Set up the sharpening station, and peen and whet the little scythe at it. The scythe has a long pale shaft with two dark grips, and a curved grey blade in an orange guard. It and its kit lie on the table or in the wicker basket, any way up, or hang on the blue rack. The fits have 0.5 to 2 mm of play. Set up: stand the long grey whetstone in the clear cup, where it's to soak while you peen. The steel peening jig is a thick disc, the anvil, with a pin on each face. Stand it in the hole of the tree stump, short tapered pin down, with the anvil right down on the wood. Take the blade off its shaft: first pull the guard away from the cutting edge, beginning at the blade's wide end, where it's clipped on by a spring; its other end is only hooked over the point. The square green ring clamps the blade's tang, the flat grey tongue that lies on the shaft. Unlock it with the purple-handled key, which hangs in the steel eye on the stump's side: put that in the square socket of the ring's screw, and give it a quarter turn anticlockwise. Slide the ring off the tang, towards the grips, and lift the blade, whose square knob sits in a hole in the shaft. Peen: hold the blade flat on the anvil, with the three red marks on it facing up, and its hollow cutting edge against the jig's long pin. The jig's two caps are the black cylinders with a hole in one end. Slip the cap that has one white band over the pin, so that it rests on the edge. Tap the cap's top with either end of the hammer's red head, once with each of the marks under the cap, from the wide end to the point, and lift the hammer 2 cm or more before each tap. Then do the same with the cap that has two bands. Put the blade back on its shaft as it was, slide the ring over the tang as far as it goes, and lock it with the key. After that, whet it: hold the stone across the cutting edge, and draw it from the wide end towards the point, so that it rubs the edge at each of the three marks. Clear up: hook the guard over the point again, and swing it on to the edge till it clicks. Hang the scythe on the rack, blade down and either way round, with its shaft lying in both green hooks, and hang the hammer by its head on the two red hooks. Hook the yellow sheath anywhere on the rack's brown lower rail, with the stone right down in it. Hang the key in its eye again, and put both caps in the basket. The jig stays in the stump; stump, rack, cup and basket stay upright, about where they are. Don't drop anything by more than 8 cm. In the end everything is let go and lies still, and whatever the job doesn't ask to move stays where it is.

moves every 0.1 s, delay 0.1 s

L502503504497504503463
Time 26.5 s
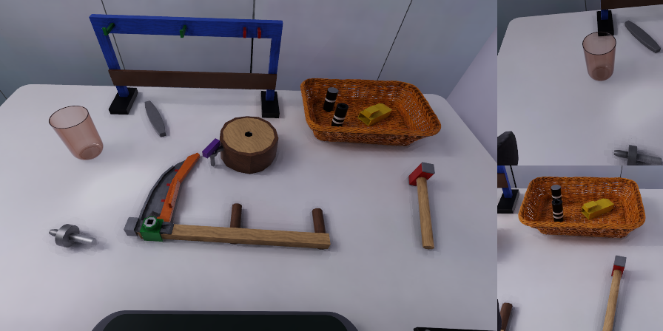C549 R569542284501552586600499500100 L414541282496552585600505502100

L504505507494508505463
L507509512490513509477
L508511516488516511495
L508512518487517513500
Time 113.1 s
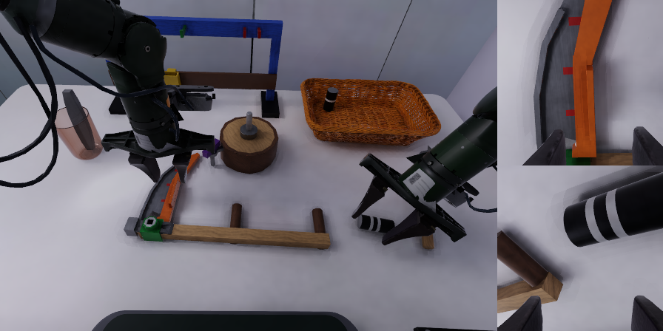C549 R549596300453586480575526439051 L467591320500600498600500496040

R493499506511475497500 L498500497
R492499506511475497500
R492499506512475497500
R491499506512475498500
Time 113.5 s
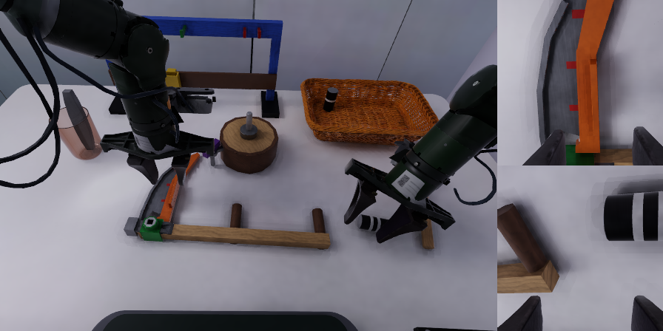C549 R546596300461589475589528463051 L467591319498600496600502496040

R491499506511475498500
R491499507511475498500
R491499507511475498500
R490499507511475499500
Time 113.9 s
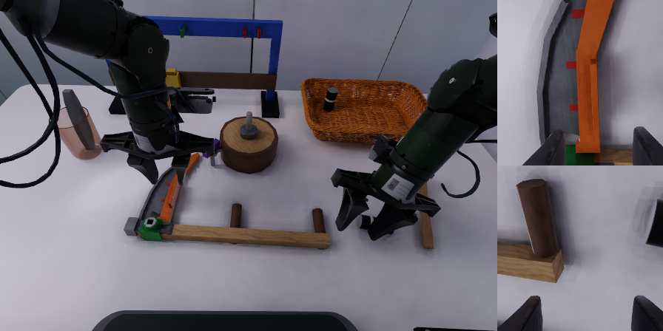C549 R544596299470591473595529491051 L467591319498600496600502496040

R490499507511475499500
R489499507511474499500
R489499507511474499500
R489499507511474500500
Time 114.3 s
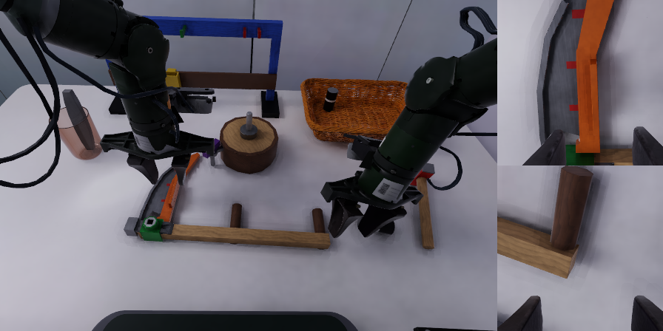C549 R541596298478594473594528520051 L467591319498600496600502496040

R488499508511475500500
R488499508511474500500
R487498508510474500500
R487498508510474500500
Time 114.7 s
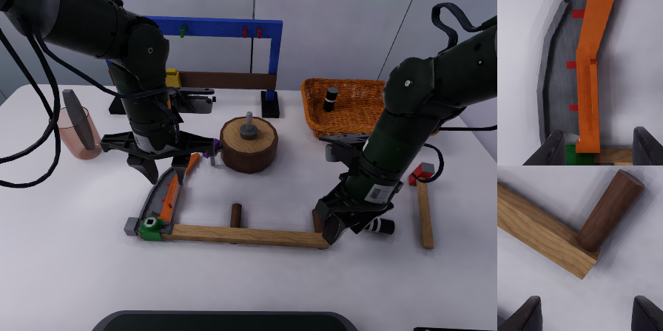C549 R538596298486596474584525547051 L467591319498600496600502496040

R487498508510474501500
R487499507509476501500
R488499507509478501500
R489499507508482501500
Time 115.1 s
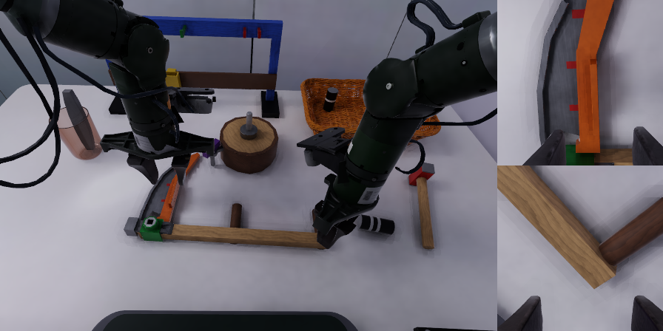C549 R535596298492597478568521570051 L467591319498600496600502496040

R489500507507482500500
R488499507507482500500
R489499507507483501500
R492500507505488501500
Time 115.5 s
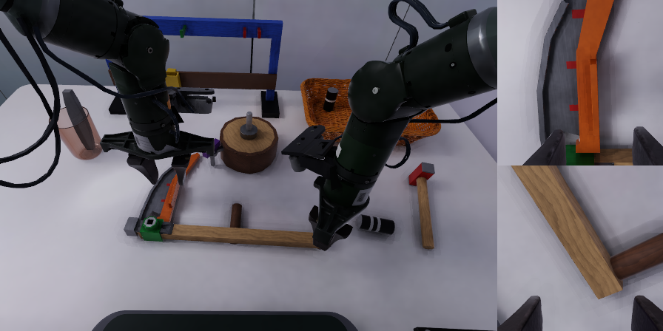C549 R532596298497598482554517583051 L467591319498600496600502496040

R494501507504494501500
R495501507503497501500
R495501507503498501500
R496501507503498501500
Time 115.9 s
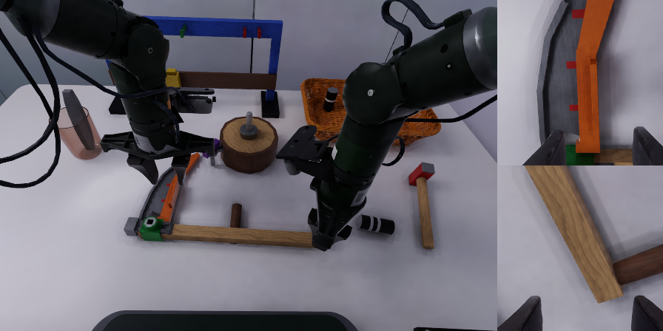C549 R532596298498599483548516586051 L467591319498600496600502496040

R496501507503499501500
R497501505
R498500503
R499500502
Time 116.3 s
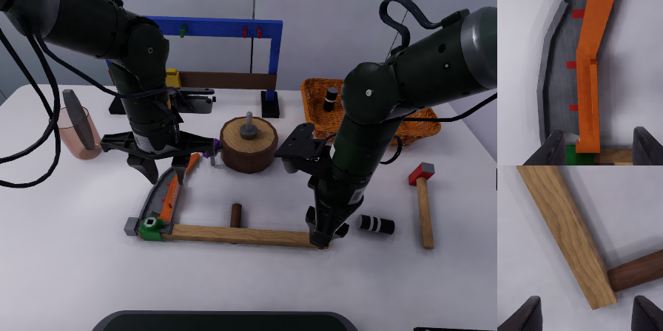C549 R531596300497599485547514587051 L467591319498600496600502496040

hold
hold
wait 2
R496500499502492500500
R492500499503483499500
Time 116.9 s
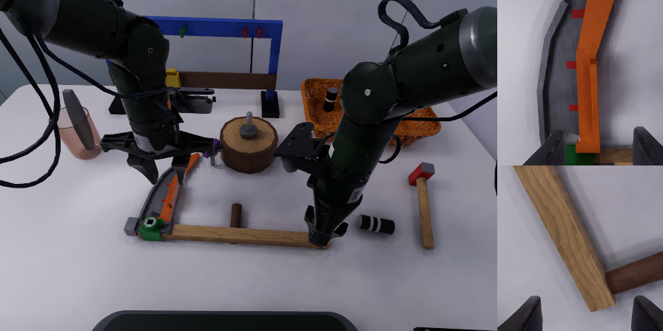C549 R530596300497599486546514588051 L467591319498600496600502496040

R490500499504479499500
R490499499504479499500
R492499499504483499500
R492499499504484499500
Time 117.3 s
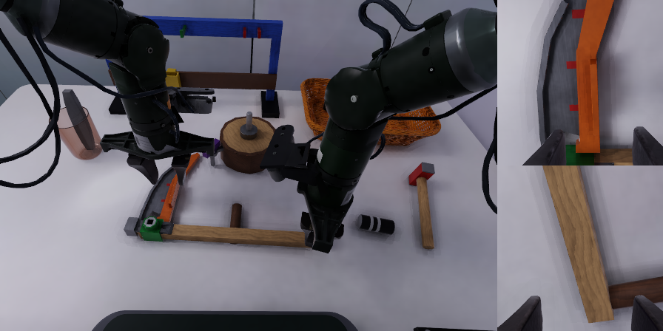C549 R527596300501599490527510596051 L467591319498600496600502496040

R492500499504484499500
R492500499503484500500
R495500500502489500500
R498500500501495500500
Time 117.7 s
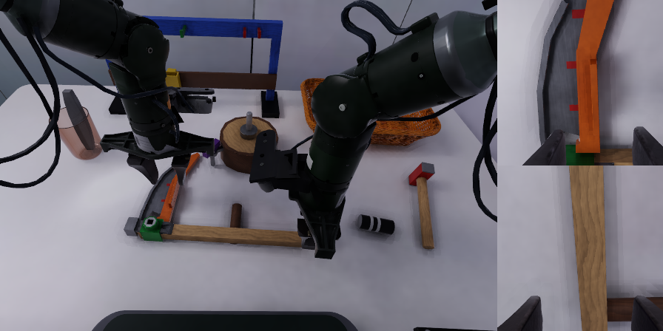C549 R525596300503600494509506599051 L467591319498600496600502496040

hold
hold
hold
R498509501500500500484 L500509500500501499484
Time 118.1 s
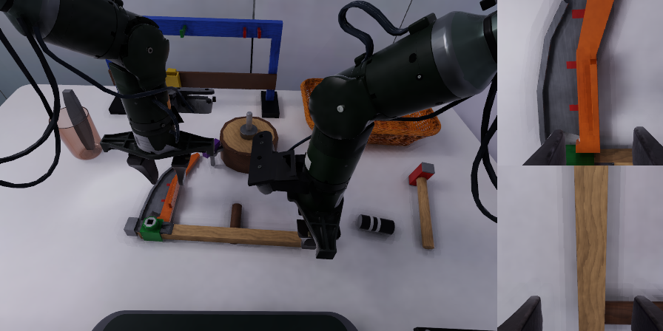C549 R525596300503600494507505600051 L467591319498600496600502496040

R497516502501500500484 L500517500500501499484
R497518502501500500492 L499520500500501500492
R499517501 L498520500
R502516498 L498517500
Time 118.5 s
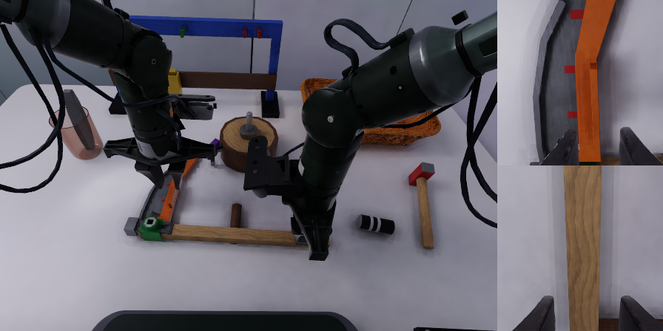C549 R523600301502600496506504600037 L467595319497600496600502496025

R503514497 L499515500
R503510496 L498511500
R503509496 L498511500
R504509496 L498511500
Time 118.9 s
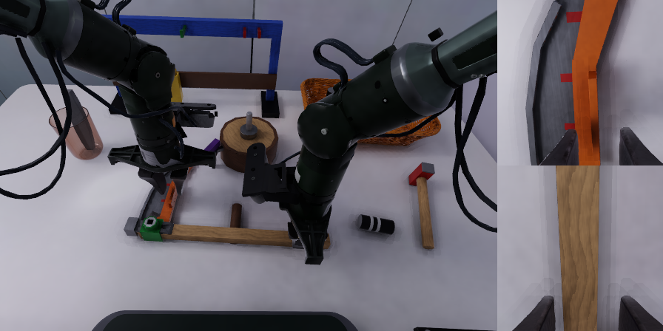C549 R523603302502600496506504600037 L467599319497600496600502495025

R504511496 L498512499
R504511496 L498512499
R504508496 L497509499
R504505496 L497506500
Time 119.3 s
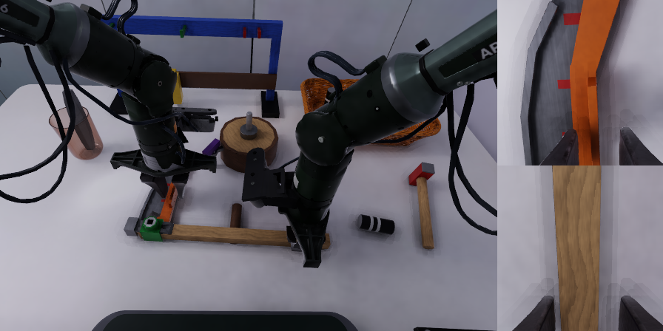C549 R523606301502600496506503600037 L467601319497600496600502495025

R504502496 L497504500
R504502496 L497504500
R504502496 L498504500
R503501497 L498503500
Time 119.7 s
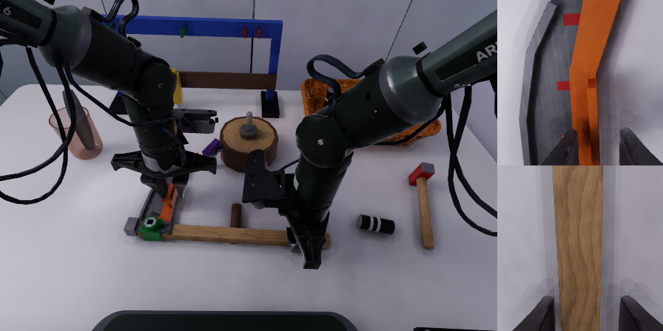C549 R523607301502600496506504600037 L467602319498600496600502495025

R502501498 L497503499
L498502500
hold
hold
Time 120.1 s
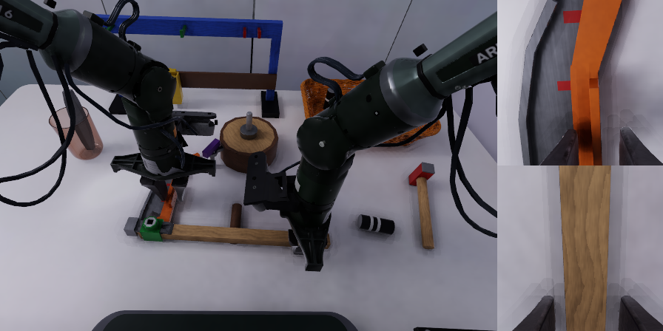C549 R523607301503600496506504600037 L467603318497600496600502495025

hold
R500500500500501500463 L500500500500500500475
R500500500500501500463 L500499500500500499475
R500500500500501500478 L500500500500500500489
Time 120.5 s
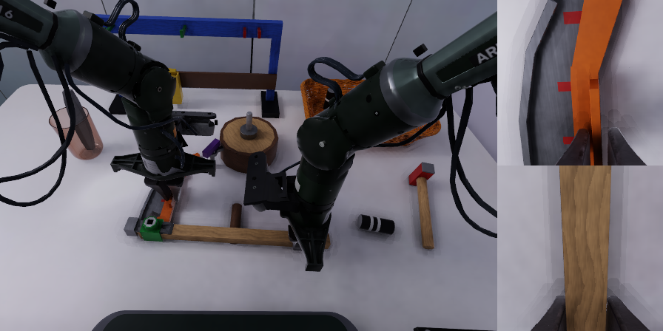C549 R523607300503600496506504600021 L467603318497600496600502495008

R500500500500500500481
R500500500500500500481
R500500500500500500481
hold
R500501500
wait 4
L503500499500497500496
L506500498500494500496
L508500498500492500496
L510500498500490500496
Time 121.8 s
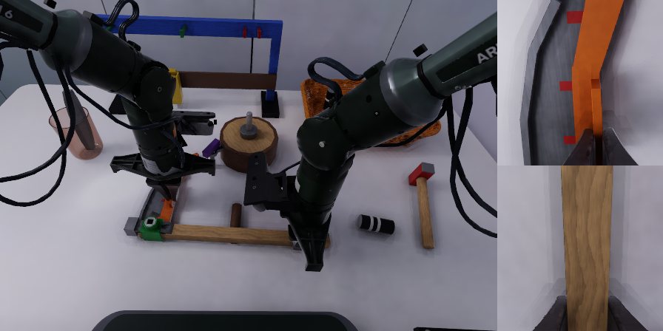C549 R523607300503600496506504600020 L467603318497600496600503497004

L514499498500488499496
L518499499500485499496
L517499500500487498496
L513499500500490498496
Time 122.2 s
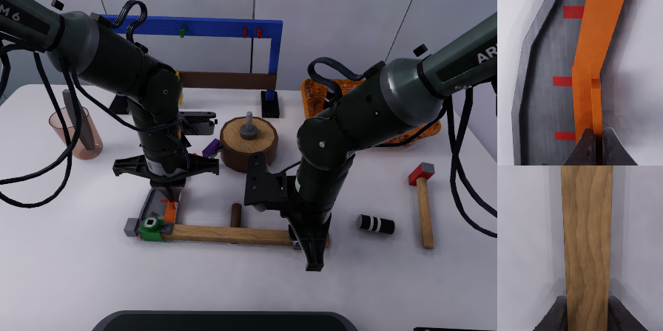C549 R524607301503600496505504600020 L469603318496600496600504506004

L507499500500496499496
L506499499
L509499503
L512499507
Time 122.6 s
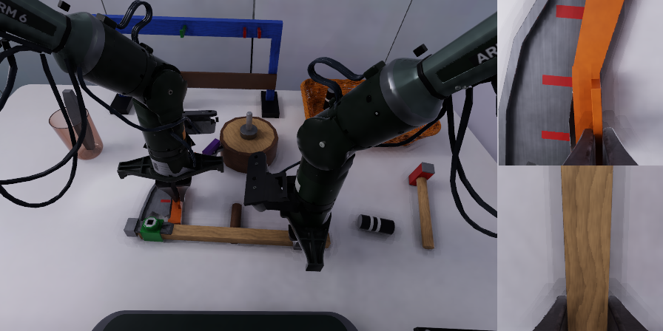C549 R524607301503600496505504600020 L470603318497600496599504510005

L514498510
L514497510
L511494506
L508490503
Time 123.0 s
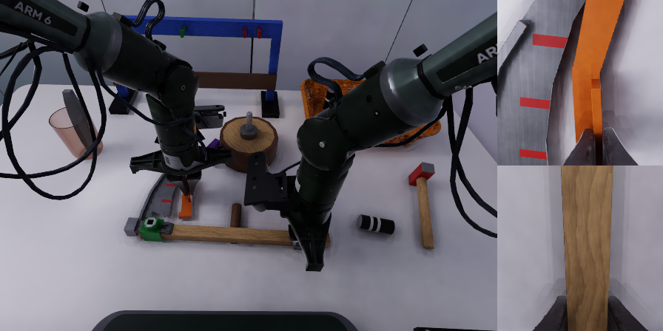C549 R524607301503600496505504600020 L474603322498600498599502512005

L505485500
L503482499
L503480498
L503476498
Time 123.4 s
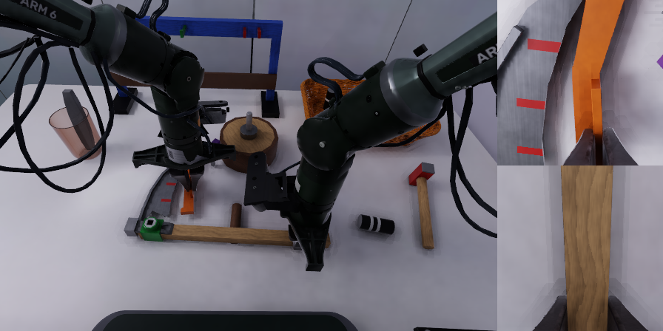C549 R524607301503600496505504600020 L475601323497600496599504512005

L500475499
L496476500
L486481501502502499496
L476484504503504498496
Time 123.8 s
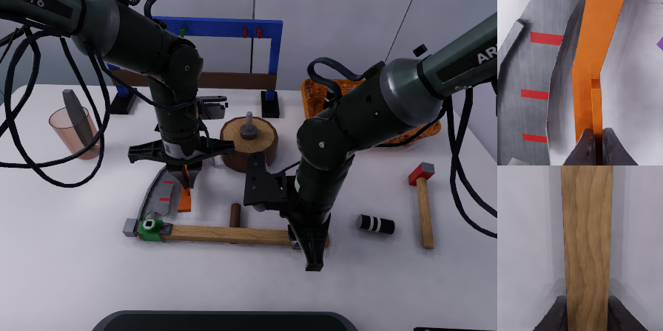C549 R523607301503600496504504600020 L474598322496600494599505511005

L469486506504504498496
R503500499499504500490 L465488508504503498496
R504501498498505499490 L461490510504501499496
R505501497498505498490 L459492510504501500496
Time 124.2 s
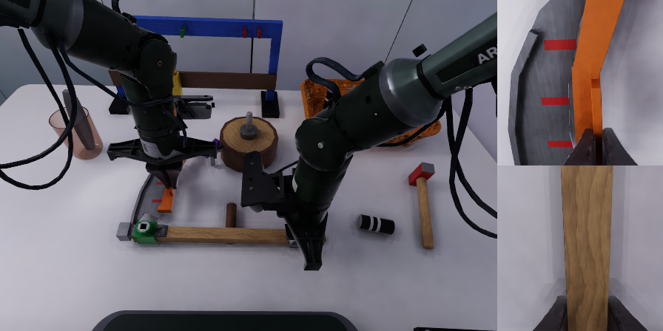C549 R521607302500600499501501600020 L467596321498600495600502504004

R508501495497505497490 L456493509504501501496
R512502491495505496490 L451496507503501502496
R515502490494505495490 L450499506502500503496
R519503487493505494490 L449502506502499504496
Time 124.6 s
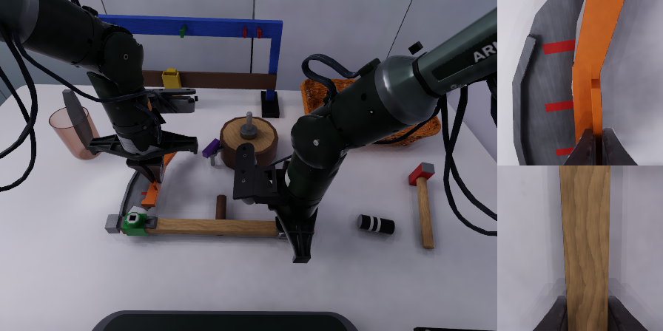C549 R517606305495600504500496600020 L460595323502600500600498497004

R522504484492505493490 L454503505501497505496
R525505481491506492490 L460509503500495506496
R528505480490506491490 L464514503499494506496
R528506480490506490490 L465514503498493506496
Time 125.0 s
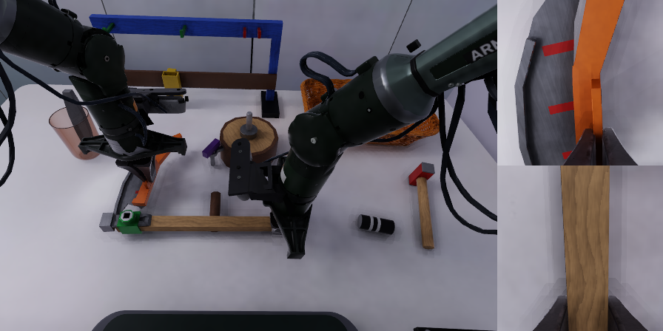C549 R516606306494600504501496600020 L455596324504600502600497494004

R519502486493503493490 L474514502498495505496
R506500494498499497490 L493511499
R505500495498498498490 L499510499
R504500496498498498490 L499510500
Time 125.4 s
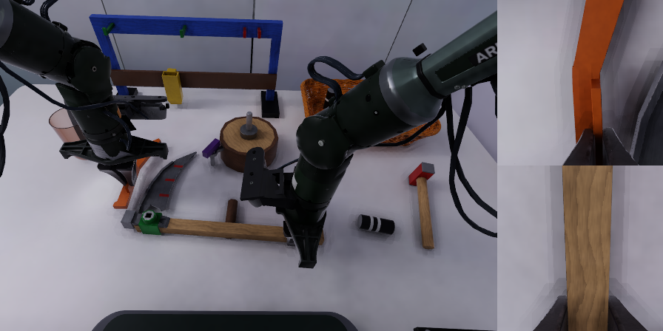C549 R521607302499600498508502600020 L447600324498600500600502500005

R503500497499497498490 L499508499
R502500498 L499506499
R501501498 L499504499
L499504500
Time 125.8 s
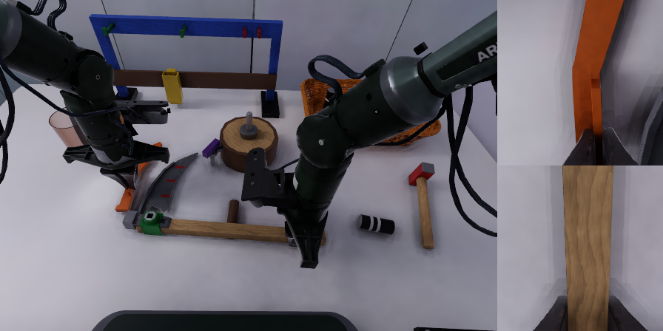C549 R522607302501600497508503600020 L447603324498600500600502500005

L499505500
L499504499
L498502499
L498501499500500500520
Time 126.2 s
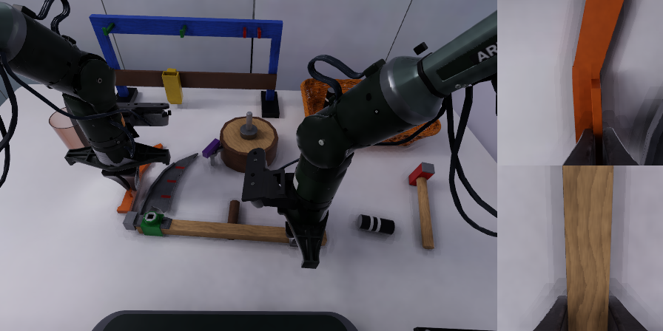C549 R522607302501600497507503600020 L447604324498600500600502500005

L498501499500500500520
L499501499500500500514
hold
hold
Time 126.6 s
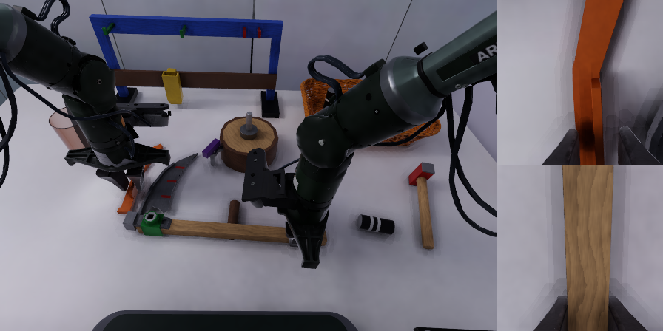C549 R522607302501600497507503600020 L447604324498600500600502500023

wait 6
L501485501500501500509
L503471501501502500508
L515466507502507500500
L528467513503512500500
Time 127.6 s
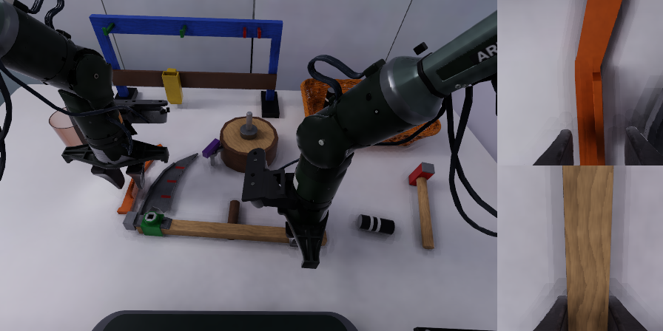C549 R522607302501600497507503600020 L447600324498600500600502500031

L534473515503514500500
L537476515503516500500
L537480514503516500500
L536483513502516500500
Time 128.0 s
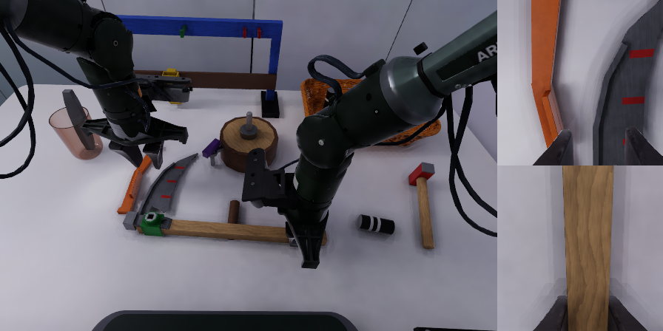C549 R522607302501600497507503600020 L457592330500600505599501486031

L537483513502517500500
L537482513502517500500
L535483512502516500500
L525487508501511501500
